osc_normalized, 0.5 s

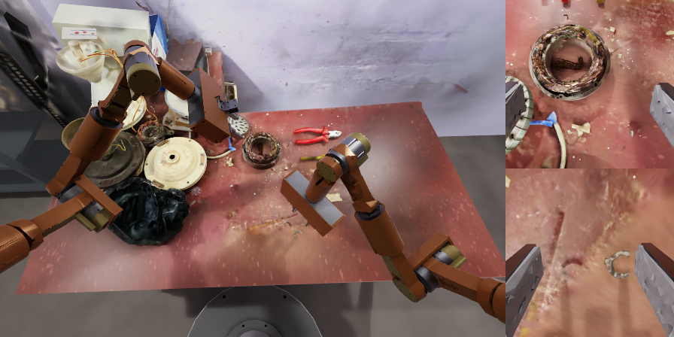R 417 -134 59, 0 0 -100, -77 -63 0, 43. L 615 49 213, 11 -54 -83, -98 -18 -1, 59. Base. Head 0 62. Camera 212 2 722, 48 0 -88, 0 -100 0

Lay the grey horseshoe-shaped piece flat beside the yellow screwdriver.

[-0.232, 0.071, -0.208, 0.001, 0.012, 0.123, -0.05, 0.000, 0.000, 0.000, 0.000, 0.000, 0.000, -0.40, 0.000, 0.000, 0.000, 0.000, 0.000]
